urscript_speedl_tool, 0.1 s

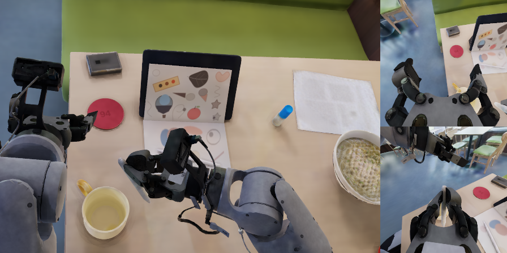R 35 628 256, -95 20 25, 28 15 95, 6. L -101 618 350, 0 58 82, 100 0 1, 121. Camera 840, 20 85 48, 97 -23 0

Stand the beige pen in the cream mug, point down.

speedl(in_tool([0.029, -0.077, 0.071, 0.42, 0.12, -0.34]), a=5) # right
rq_move(255) # right
speedl(in_tool([0.000, 0.000, 0.000, 0.00, 0.00, 0.00]), a=5) # left
rq_move(0) # left
